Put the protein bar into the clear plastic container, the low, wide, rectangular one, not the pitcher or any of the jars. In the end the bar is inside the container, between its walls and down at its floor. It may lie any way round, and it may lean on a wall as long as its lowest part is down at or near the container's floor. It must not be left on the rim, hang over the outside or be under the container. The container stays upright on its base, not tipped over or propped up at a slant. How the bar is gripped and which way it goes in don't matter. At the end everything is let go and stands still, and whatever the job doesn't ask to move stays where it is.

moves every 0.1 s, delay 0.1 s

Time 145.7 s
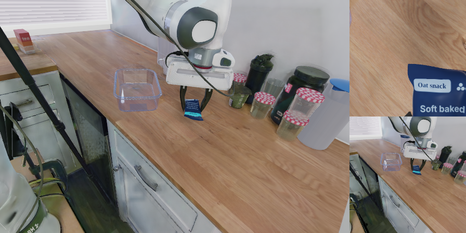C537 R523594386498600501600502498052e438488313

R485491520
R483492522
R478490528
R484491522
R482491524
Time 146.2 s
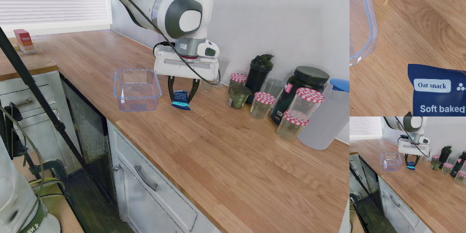C537 R513592395498600501600502498052e435487313

R481493525
R477493530
R484494524
R483495525
R483497527
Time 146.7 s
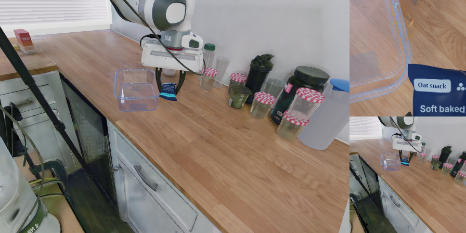C537 R502590404498600501600502498052e433487314

R479498531
R486499526
R485500528
R484501531
R480503536
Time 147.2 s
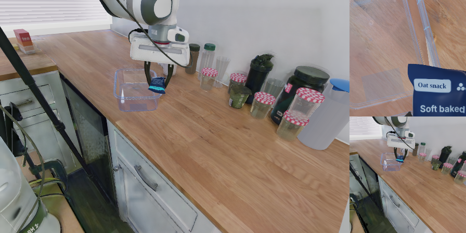C537 R492589413498600501600502498052e432487315

R487503530
R486504532
R486505534
R482505538
R489505531498499498490
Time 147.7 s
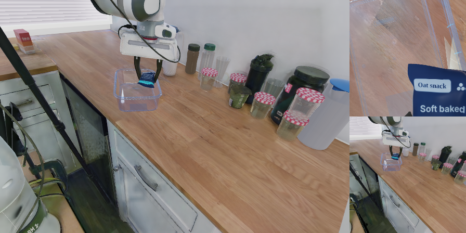C537 R481589422497600501600503498052e432488318

R489506531498499497490
R491507530498499497490
R491507530498500497490
R492506530498500497490
R498506525498500497490
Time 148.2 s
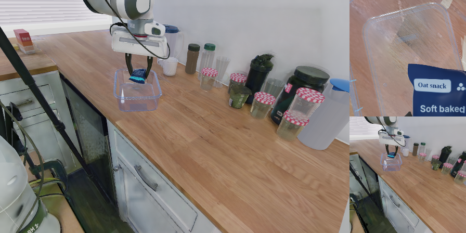C537 R472590431496600501600504498052e433489323

R501506522498499497490
R503506519498499497490
R503506518498499497490
R503506517498500497490
R503506517498500496490
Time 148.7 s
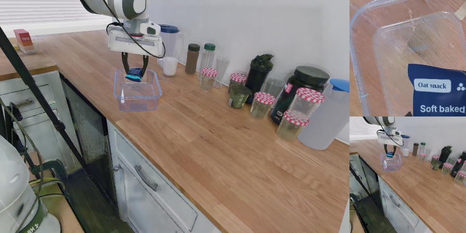C537 R468592435496600501600504498052e433490326

R504506517498500496490
R504506517498499497490
R505506516499499497490
R507505514499499497490
R509504512499500497490
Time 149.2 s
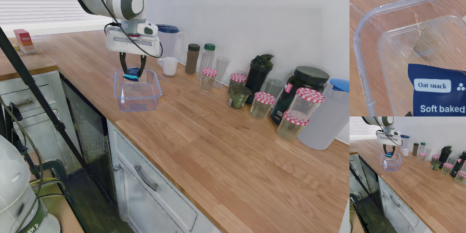C537 R465593437496600501600504498052e434491328

R510503511499500497490
R510503511499500497490
R510503511499499497490
R508503510499499497490
R506503507
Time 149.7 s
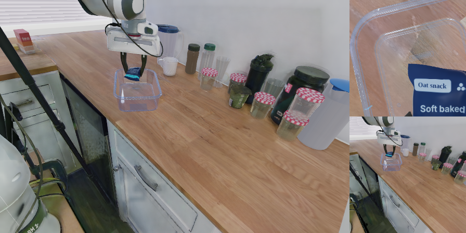C537 R466593439498600500600502498052e434491329

R504502503
R502500499
R502498497
R501498497
R500498497
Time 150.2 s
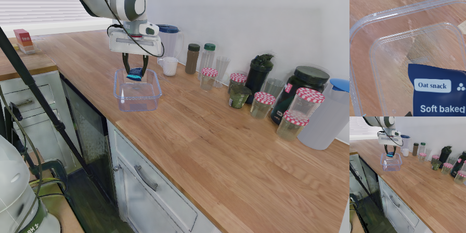C537 R468594441499600500600501498052e436492331

R499498497
R499498497
R499498497
R499498497
R499498497
R499499497
R499500497
R499501498
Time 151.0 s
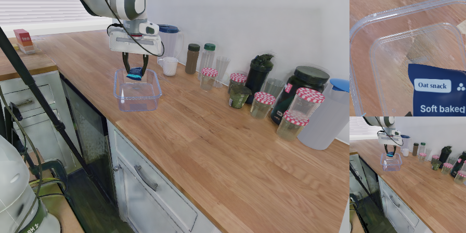C537 R468593441499600500600501498052e436492331

R499502498
R499502498
hold
hold
hold
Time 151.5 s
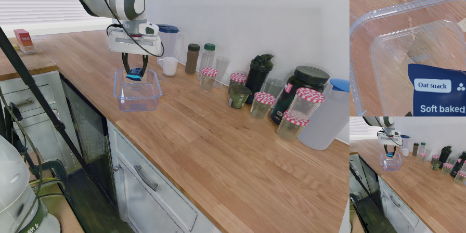C537 R467594440499600499600501498052e436492331

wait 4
R502515501
R503530501
R503544500
R504552501
R505544503
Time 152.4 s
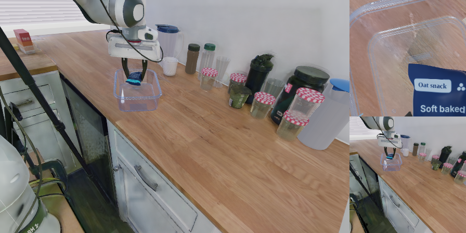C537 R467600439500600500600500499052e436492331

R505541504
R505537505
R505531505
R504527505
R504518505
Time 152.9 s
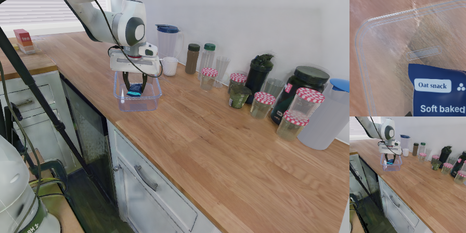C537 R467614439499600500600501500052e439495336

R504512504
R504507504
R504505504
R504505504500502500529
R504505504500502500529
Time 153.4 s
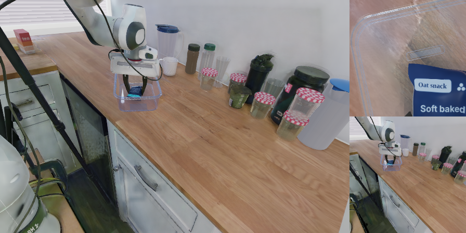C537 R467616439499600500600501500054e440496337

R504505504500502500523
R502505503499501500505
R501504504
R500502504
R500500504
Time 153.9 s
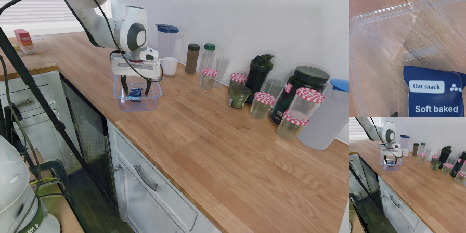C537 R468618439499600500600501498079e440497338

R500485502
R499471500
R498451498
R497435495
R494429493
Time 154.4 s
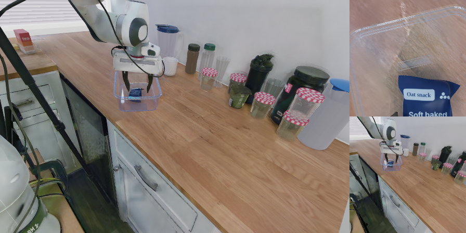C537 R470611442500600500600500498079e440496337

R492430492
R489452492
R488474492500499504500
R487491493500499505500
R487499494500499505500
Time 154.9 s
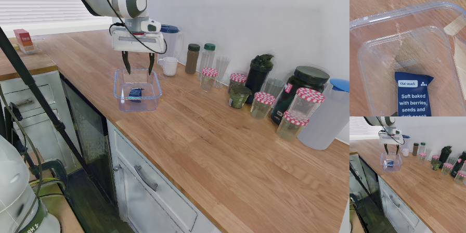C537 R472592442504600500600496497079e436492331

R488500494500499505500
R488500494500499505500
R489500494500499505500
R493499494500499503500
R496498495
